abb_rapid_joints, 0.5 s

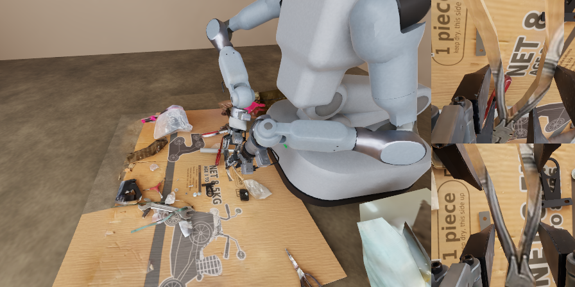R joints -5 57 -91 108 46 -37 21, 279 14 124, 27 37 -89, 96 -8 26, 36. L joints 86 -73 -10 -112 -122 -24 -56, 278 62 121, 30 -33 -89, 95 16 26, 48. Camera 457 643 796, -14 -74 -66, -98 18 0
T_ROB_R: MoveAbsJ [-4.9,56.6,-91.1,108.0,46.3,-36.5,21.3], vmax, fine, tool0;
T_ROB_R: g_MoveTo 35.8;
T_ROB_L: MoveAbsJ [86.0,-72.9,-10.2,-111.9,-122.5,-23.7,-55.6], vmax, fine, tool0;
T_ROB_L: g_MoveTo 47.9;

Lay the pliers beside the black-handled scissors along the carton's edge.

T_ROB_R: MoveAbsJ [-4.2,56.8,-91.8,108.2,46.8,-36.2,21.7], vmax, fine, tool0;
T_ROB_R: g_MoveTo 57.8;
T_ROB_L: MoveAbsJ [86.0,-72.9,-10.2,-111.8,-122.5,-23.7,-55.6], vmax, fine, tool0;
T_ROB_L: g_MoveTo 33.2;
